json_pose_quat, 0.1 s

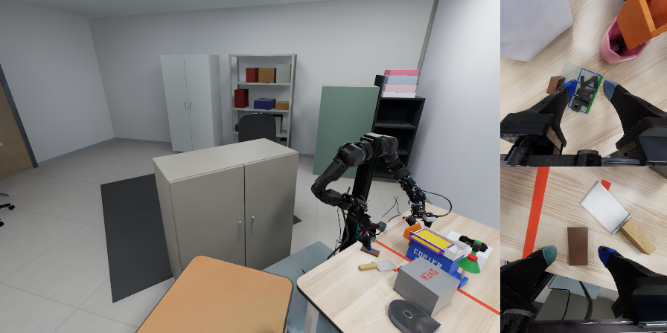R 165 -107 43, 41 13 -90, 30 -96 0, 69. L 254 216 25, 41 -28 -87, -58 -82 -1, 45. Camera 590 -1112 843, -76 52 -39, 56 83 0
{"right": {"position": [0.165, -0.107, 0.043], "rotation": [0.034, -0.965, -0.146, -0.217], "gripper": 0.069}, "left": {"position": [0.254, 0.216, 0.025], "rotation": [0.074, 0.921, -0.294, 0.246], "gripper": 0.045}}

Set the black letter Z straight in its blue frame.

{"right": {"gripper": 0.070}, "left": {"position": [0.258, 0.215, 0.020], "rotation": [0.076, 0.920, -0.295, 0.248]}}
